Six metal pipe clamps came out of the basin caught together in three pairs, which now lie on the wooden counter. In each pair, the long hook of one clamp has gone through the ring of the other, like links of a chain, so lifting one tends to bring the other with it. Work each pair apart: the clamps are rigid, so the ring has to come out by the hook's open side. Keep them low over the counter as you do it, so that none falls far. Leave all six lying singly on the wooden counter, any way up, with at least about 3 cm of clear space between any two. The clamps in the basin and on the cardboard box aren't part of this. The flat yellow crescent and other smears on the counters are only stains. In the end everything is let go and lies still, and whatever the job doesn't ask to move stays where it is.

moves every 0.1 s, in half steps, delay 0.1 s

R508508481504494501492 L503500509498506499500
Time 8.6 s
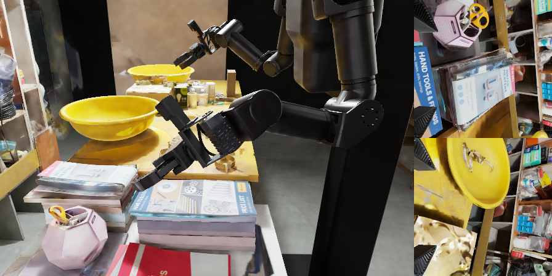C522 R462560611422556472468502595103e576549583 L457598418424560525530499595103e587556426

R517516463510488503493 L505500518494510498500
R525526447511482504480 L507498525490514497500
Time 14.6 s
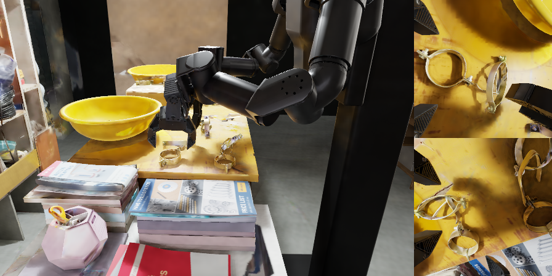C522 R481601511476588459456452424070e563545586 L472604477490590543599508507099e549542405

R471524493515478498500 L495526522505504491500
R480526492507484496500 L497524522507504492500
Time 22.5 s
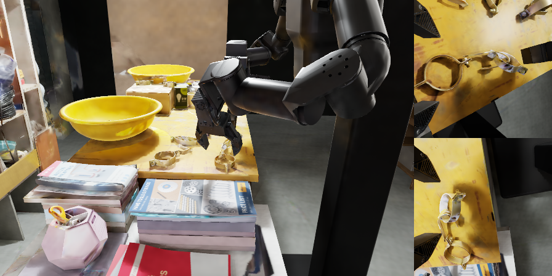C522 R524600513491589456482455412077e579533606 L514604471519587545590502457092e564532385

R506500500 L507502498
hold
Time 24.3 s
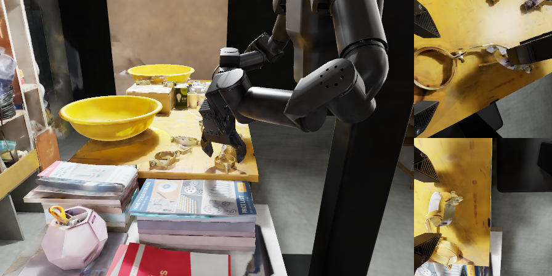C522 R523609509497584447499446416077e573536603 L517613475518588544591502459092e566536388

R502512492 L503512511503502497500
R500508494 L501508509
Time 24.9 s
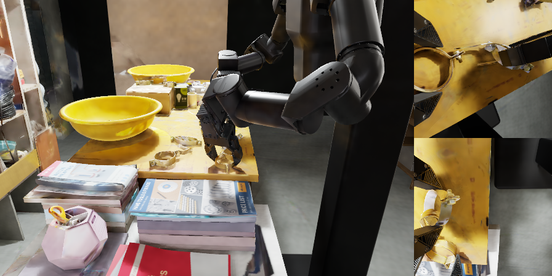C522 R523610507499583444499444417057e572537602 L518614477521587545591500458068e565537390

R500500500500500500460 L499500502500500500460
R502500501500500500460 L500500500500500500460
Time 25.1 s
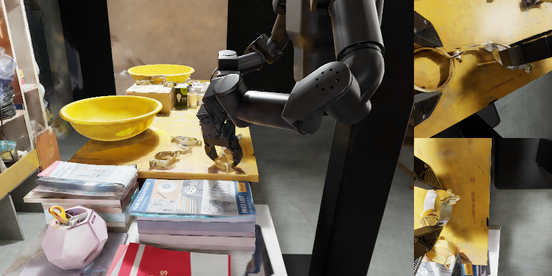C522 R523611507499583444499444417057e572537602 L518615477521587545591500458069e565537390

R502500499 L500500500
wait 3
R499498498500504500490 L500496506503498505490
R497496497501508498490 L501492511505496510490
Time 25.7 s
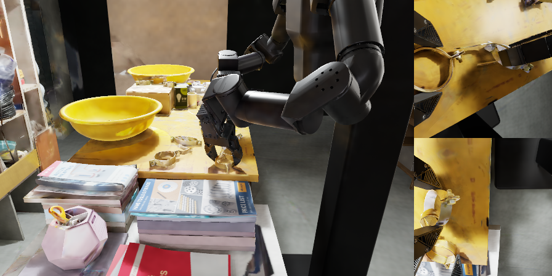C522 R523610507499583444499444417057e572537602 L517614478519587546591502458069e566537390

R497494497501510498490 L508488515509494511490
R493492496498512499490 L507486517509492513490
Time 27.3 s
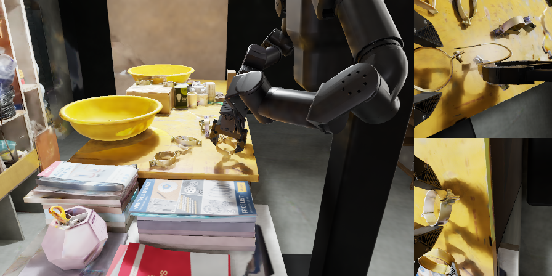C522 R525609516468585458507458410057e589529610 L519607489500578562593522471069e576536387

R513502546521478521490 L501514475488520492490
R511504539518480518490 L506512481488520492490
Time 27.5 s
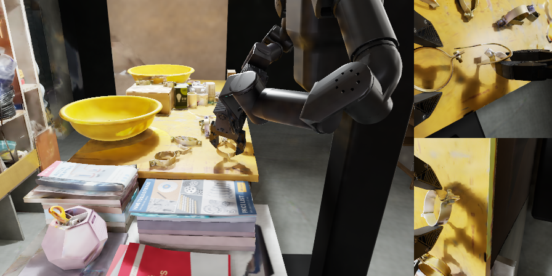C522 R526609521463585462518466408057e589525613 L519608486508581558591518464069e572536387

R509502526511486512490 L502508488492514493490
R508506521508488507490 L502506494495512494490
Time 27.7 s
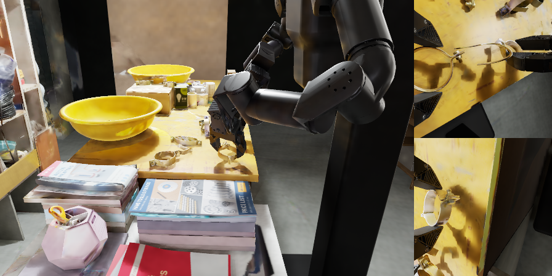C522 R527610526460585465527474407057e590522615 L520610484515583553589512456069e569536388

R503506518508488507490 L506510494495512494490
R503508518508490507490 L508510494496512493490
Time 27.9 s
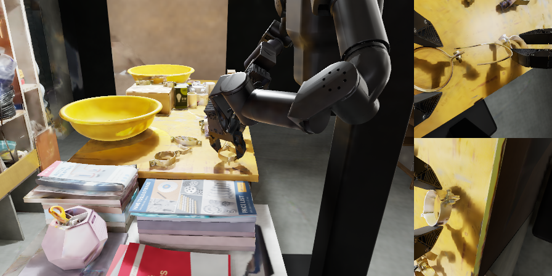C522 R527611528460585466531477408057e589520616 L521611483519584551587509452069e567537389

R500504513505492506490 L506508495495510494490
R501504511503494503490 L503504497497508497490
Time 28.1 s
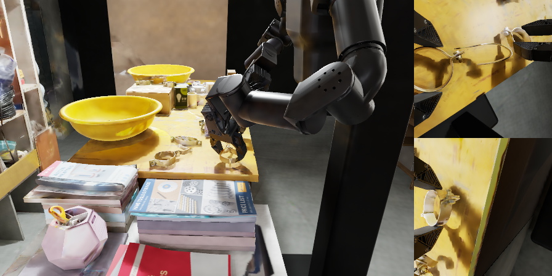C522 R527611529459585466534480408057e589520617 L522612482523584549586507449069e566537390

R501506511505494504490 L505504497497508495490
R501508511505494504490 L506506495497508495490
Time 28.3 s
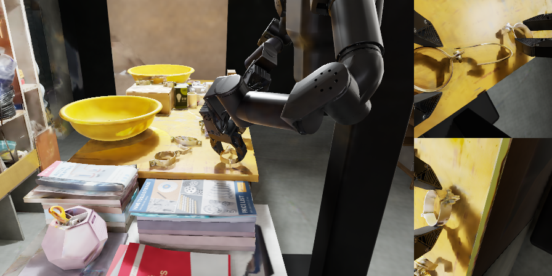C522 R527612530458584466537482409057e589519617 L523613481526584547584504446069e564537391

R503508511504494501490 L505506497497508495490
R502506507502496501526 L504504499499504498526
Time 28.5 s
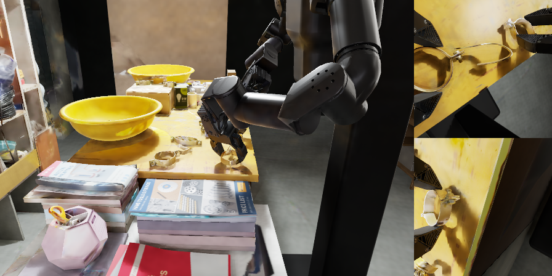C522 R527612531458585466539483409057e589518618 L523613481528584545583502444069e563538391

R499502504502498501526 L499500502500500500526
R498500501502500501523 L501498502502500501523
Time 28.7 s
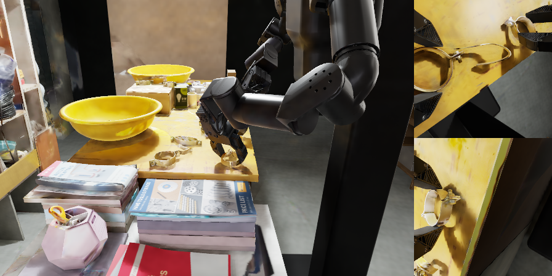C522 R528613531459585466540484410071e589518618 L523613481529585545583502444083e563538392

R496500501500500500510 L502500501500500500510
hold
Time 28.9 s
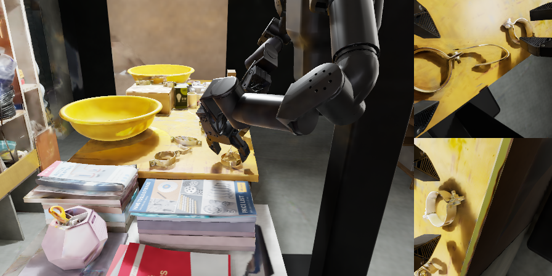C522 R528613531459585467540484410081e589518618 L523613481529584545583502444092e563538392

hold
hold
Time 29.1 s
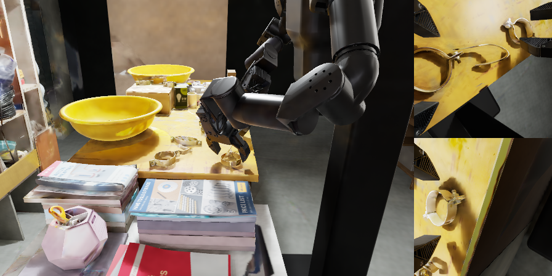C522 R528613531459585466540484410082e589518618 L523613481529584545583502444094e563538392

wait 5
R488488511499506496500 L503488505499494498500
R478476523499512491500 L503476509495490494500
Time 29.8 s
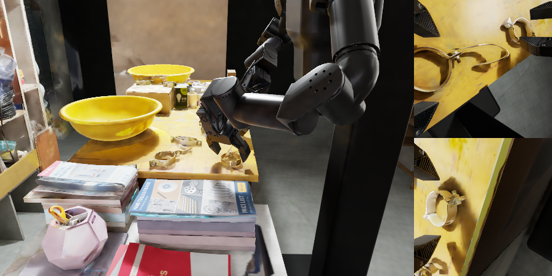C522 R528613532460585467539483409082e588518618 L524613481529585545583501444094e563538392

R459464540501520490500 L502466521495486494500
R452460546501524484500 L498464533495482494500
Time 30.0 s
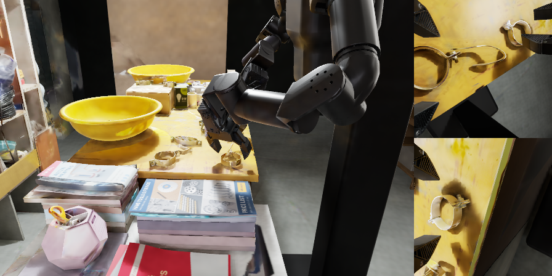C522 R526610534462587468532480407082e587516619 L524611482529585544586498448094e563538392

R461472532500514492500 L500474527499490496500
R457476539502516492500 L496478534501492498500
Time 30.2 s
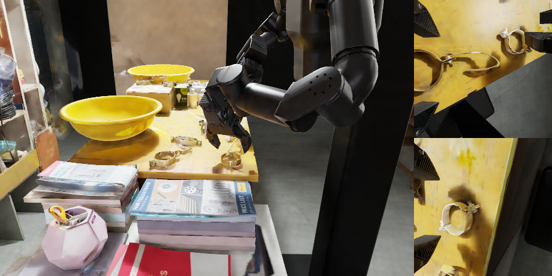C522 R521606539465589471524479405082e584514620 L524607486528585545588495453094e563540394

R465476548500526479500 L487478542501486496500
R459480538503518490500 L493480538502492499500
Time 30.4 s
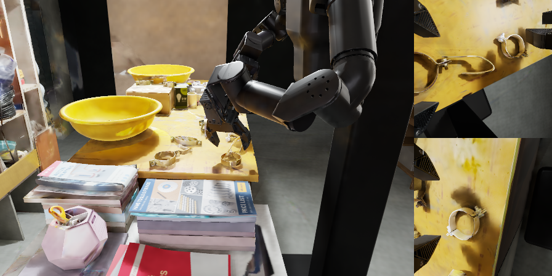C522 R520605541470591473516476404082e583513621 L523606488527585545590493457094e563541395

R462482536503516490500 L489486536502494499491
R471480541500524479500 L484484547504490499491
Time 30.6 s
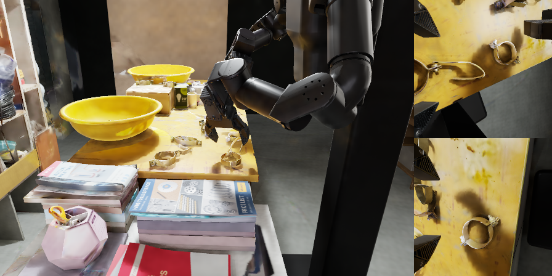C522 R517603546474593475506476403082e580512621 L523604492527584547592493460092e562543399

R452478554502528480500 L479482561506488500482
R455480551500528479500 L481482563506488500486
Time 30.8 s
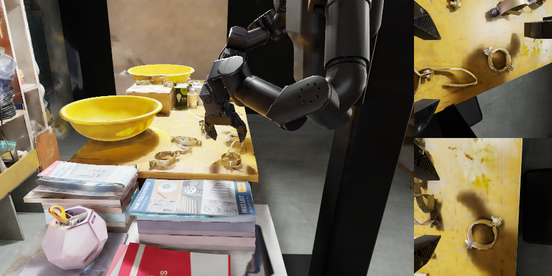C522 R514601550479595478497477403082e579512621 L521603496525584549593493464085e561545402

R458482548499528477500 L479484563506488500480
R461486547499528477500 L478486560506490500486
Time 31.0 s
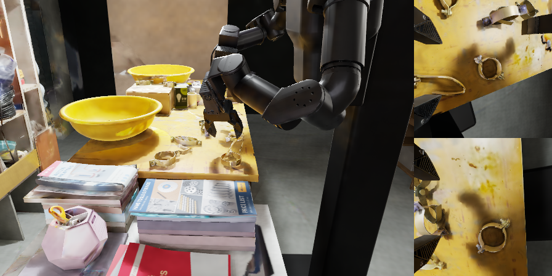C522 R511599555485597479485477404082e576513620 L519601502523583551595494468074e560547406

R464492541499526477495 L478486560504490499481
R472498537499526475495 L476488558504490499487
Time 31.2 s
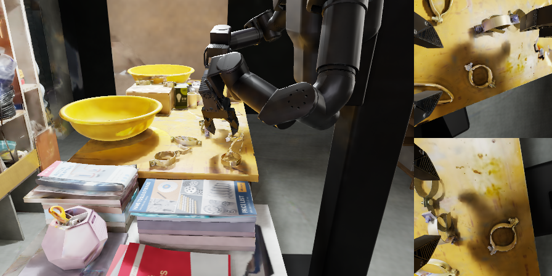C522 R508598559492598480473478406082e573514619 L517600508521582554596494472064e559548411

R474502532497526474495 L478488558506490500485
R477504528496524474500 L477490556506490502490
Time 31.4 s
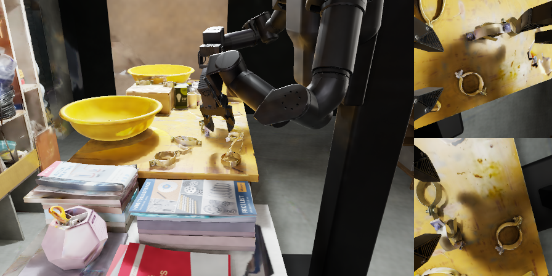C522 R505598564502598479460481410077e569517617 L514599515519580556597494476052e557550416

R480508525496524472500 L479488554504490501494
R482510524494524471500 L480490552504490499500
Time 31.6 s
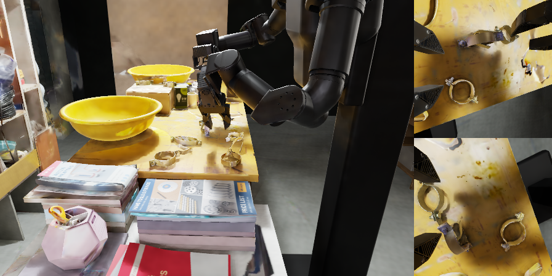C522 R504598566509597477453484414077e566518616 L512598519517580558598495479048e557551420

R483510520494524473500 L479490554504492499500
R483510522496524474500 L480490552502492501500
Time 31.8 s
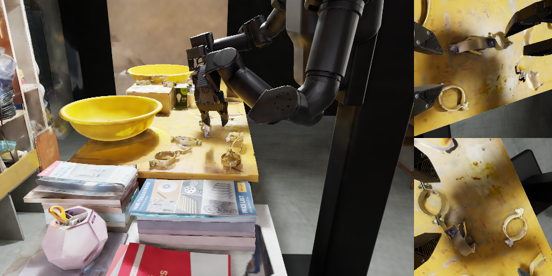C522 R502599568517595473444487418076e562520613 L510597524515579559598494482047e555552424

R484510518496524472500 L479488554504490501500
R485508516494526471500 L482490553504490499500
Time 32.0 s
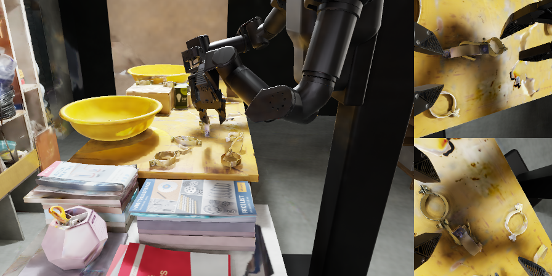C522 R501600570524592470436492424076e558522611 L508596529513579560599495486047e554552429

R484508512494526471500 L482492551502490499500
R486508512496524474500e454492480 L481492549502490501500e477494535
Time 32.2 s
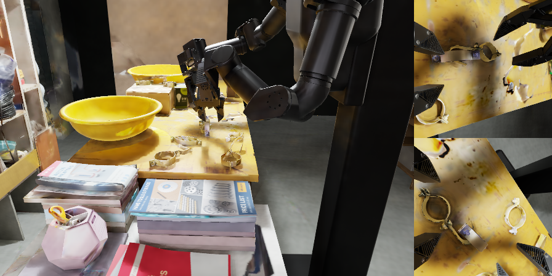C522 R499600572532587464427499432076e553523607 L506596535510578562599494491047e553552434

R490504505498514485500e466482494 L490494533e476492516
R492502514502512486500 L489494524500498500500
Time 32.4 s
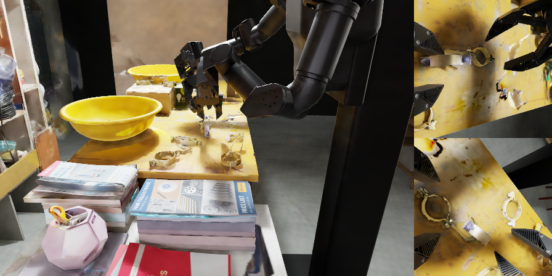C522 R498601572535585460423502436076e550523606 L505595539509577563600494493047e552552437

R491502508498514485500 L488496526501496498500
R493504504498514485500 L491496529502494499500
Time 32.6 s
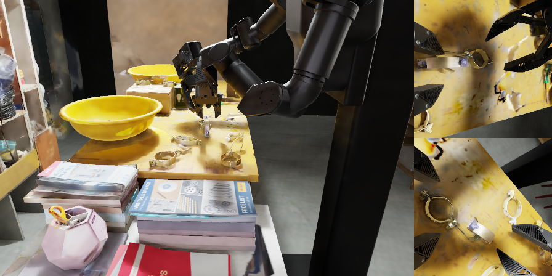C522 R497601573537583459420505440076e548522605 L504595541508577563600494494047e550551438

R495502503500510487500 L493498523
R495502503499508491500e477486493 L495498517e482492503
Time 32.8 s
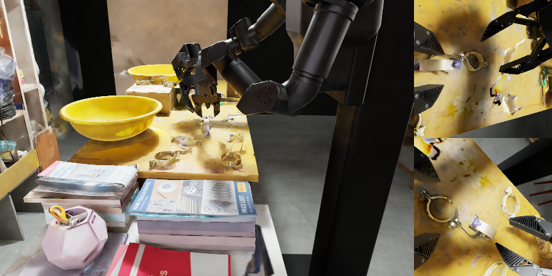C522 R497601574539581456418509443076e546522603 L503594543507577563600494496047e550551440

R495502503499508491500e476482495 L493498515500496500500e479490500
R498502512503506490500 L491498510
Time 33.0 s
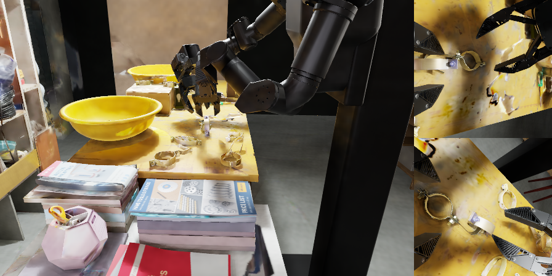C522 R496601573541579453416512447076e543521602 L503594546506577564600494498047e548551441

R498500506500506492500 L494498513500498500500
R498502501499506491500 L495500515
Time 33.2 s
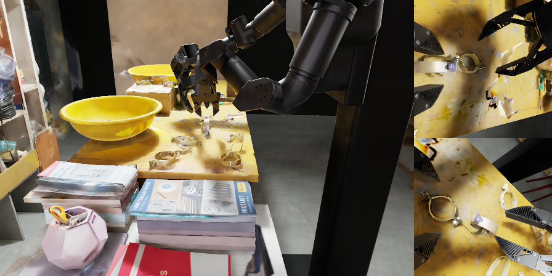C522 R495601574542577452415514448076e541521601 L502594547506577564600494498047e547550442

R498502501500504494500 L497500510
Re496492501 L499498504e491496495
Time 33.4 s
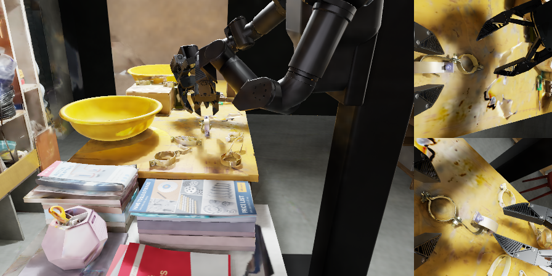C522 R495601574543576452415516450076e540521600 L502594547506577564600493499047e547550443

Re498492506 Le490496493
R505502506 L496500499
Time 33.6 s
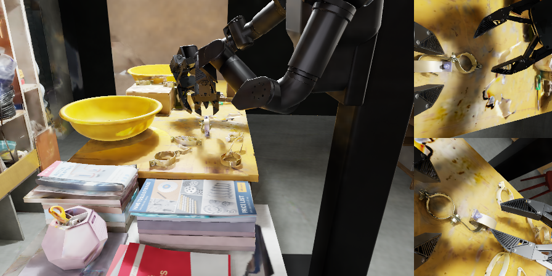C522 R495601574543576451415516450076e540521599 L502594548506576564600493499047e547550443

hold
hold
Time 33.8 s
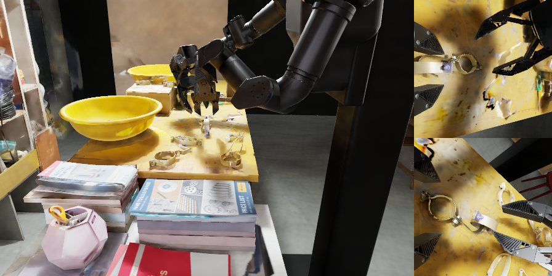C522 R495601574543576451415516450076e539520599 L502594548506577564600493499047e546550443

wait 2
R502504501501502502500 L497496503506500502500
R499506502503502505500 L496494505511500505500
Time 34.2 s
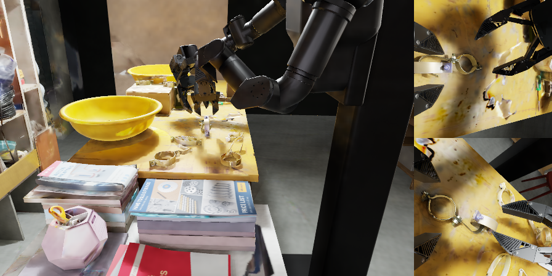C522 R495601574542577451415515450076e540520600 L502594548506576565600494498047e546550442

R502508507506504506500 L495494509518500510500
R498508506508506507500 L499492516524502509500
